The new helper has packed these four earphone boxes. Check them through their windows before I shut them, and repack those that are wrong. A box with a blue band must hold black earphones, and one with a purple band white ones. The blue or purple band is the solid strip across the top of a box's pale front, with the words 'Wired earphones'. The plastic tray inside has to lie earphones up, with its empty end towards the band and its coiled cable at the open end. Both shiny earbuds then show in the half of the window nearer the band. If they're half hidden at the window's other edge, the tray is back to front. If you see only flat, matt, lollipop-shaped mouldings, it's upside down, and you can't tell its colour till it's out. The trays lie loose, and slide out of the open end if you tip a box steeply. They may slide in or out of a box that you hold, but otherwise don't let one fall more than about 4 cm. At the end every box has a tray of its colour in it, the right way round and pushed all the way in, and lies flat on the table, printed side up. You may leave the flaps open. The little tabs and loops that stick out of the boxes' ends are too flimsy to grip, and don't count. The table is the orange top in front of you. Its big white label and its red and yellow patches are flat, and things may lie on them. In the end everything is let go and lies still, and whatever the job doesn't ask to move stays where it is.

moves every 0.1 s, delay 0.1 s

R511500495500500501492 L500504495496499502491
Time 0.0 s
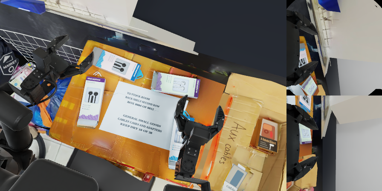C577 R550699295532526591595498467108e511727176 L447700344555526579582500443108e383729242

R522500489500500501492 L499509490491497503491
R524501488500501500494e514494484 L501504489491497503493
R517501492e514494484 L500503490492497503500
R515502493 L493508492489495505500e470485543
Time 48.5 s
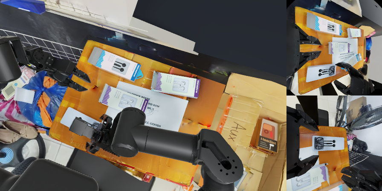C577 R449747268461590520544499590100e546665237 L441735311554582480464501407028e336660283

R499512498
R499504498e500508498
hold
hold
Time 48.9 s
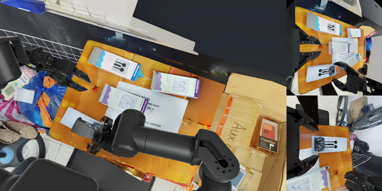C577 R448751268461590519543500590100e546669237 L441735311554582480464501407028e336660283

hold
hold
hold
R501499501500500500460
R501500501500500500460
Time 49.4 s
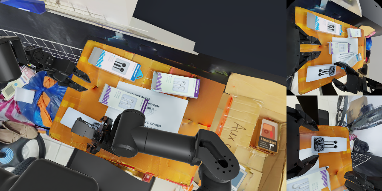C577 R449750268461590520544499590094e546669236 L441735311554582480464501407028e336660283

R500500500500500500464
R500500499499500500482
R500500499499500500487
R500500500500500500487
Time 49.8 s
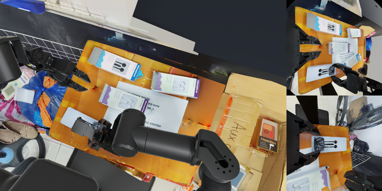C577 R449750268461590519544500590072e546669237 L441735311554582480464501407028e336660283

R500500500500500500487
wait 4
R500490500
R500480500
R504464502
R510453501501499500490
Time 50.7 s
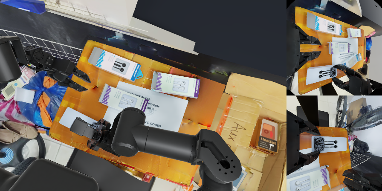C577 R449743266461590517544502590072e548664235 L441735311554582480464501407028e336660283

R526460502502498498490
R540472501502497497490
R553486497500496497490e530496460 L503495495500499501500
R560493496500496497490e532502450 L505489490500498502500
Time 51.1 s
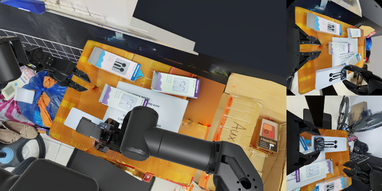C577 R465731266463592516538499592072e556656226 L441735310553582480465500406028e338660284

R561497493500497497490 L516489469502496506500
R561497492500496497490 L524493452503493511500
R554498492499497497490 L525495447502495511500
R546499492499498498490 L521496457503496510500
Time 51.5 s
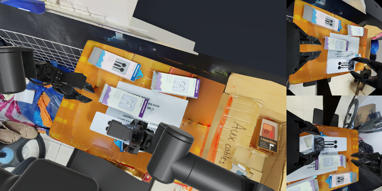C577 R489730264467593513533498595072e566654204 L449732294544589486475497403028e346660291

R541499493499497498490 L520498462503495509500
R542499493499497498490 L521498462503495509500
R540499493499497498490 L520500460502494510500e560491527
R541500493499498498490 L519500456502493512500e565481524
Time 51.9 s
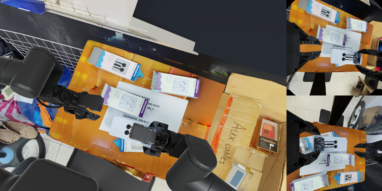C577 R506730261469595510527499596072e569652187 L457732280535593492484498401028e367660303

R550499493499497498490 L521503450503491514500e576476520
R560499492499497497490 L521506446504491516500e586477513
R564500492499498496490 L514516459503495513500
R563500492499497497490 L510523474502497508500
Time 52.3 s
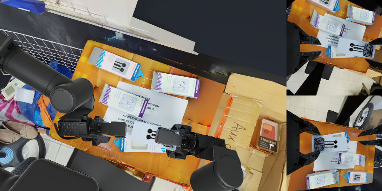C577 R529729258473596507521499598072e568653173 L466734260518598499496499400028e392655308

R564499492499496497490 L503521488501498504500
R565499492499497497490 L498519493
R562500492499497497490 L498512498
R560501492499497497490 L497506497
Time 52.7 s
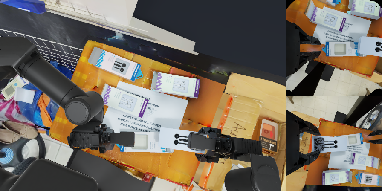C577 R552728256476597505514499599072e567653166 L467740258516599501498501400028e400657308

R546509493499497498490 L498502497
R535516495499498498490 L498502497
R516518497 L498502498
R504516498 L498502498
